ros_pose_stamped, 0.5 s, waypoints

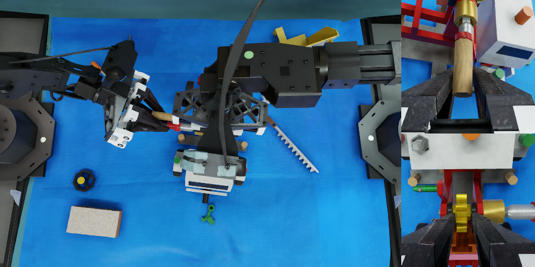R -8 -14 149, -11 2 -99, 12 99 0, 16. L 7 85 133, -27 -84 -47, -92 9 37, 13. Camera -136 20 657, 23 -1 -97, 1 -100 1
right_pose: {position: {x: -0.0081, y: -0.0143, z: 0.1493}, orientation: {x: -0.062, y: -0.996, z: -0.005, w: 0.058}}
right_gripper: {position: 0.0159}
left_pose: {position: {x: 0.0071, y: 0.0853, z: 0.1329}, orientation: {x: 0.642, y: -0.566, z: 0.207, w: 0.473}}
left_gripper: {position: 0.0134}

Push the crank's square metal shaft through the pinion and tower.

right_gripper: {position: 0.0158}
left_pose: {position: {x: 0.0054, y: 0.0700, z: 0.1315}, orientation: {x: 0.644, y: -0.566, z: 0.207, w: 0.472}}
left_gripper: {position: 0.0000}
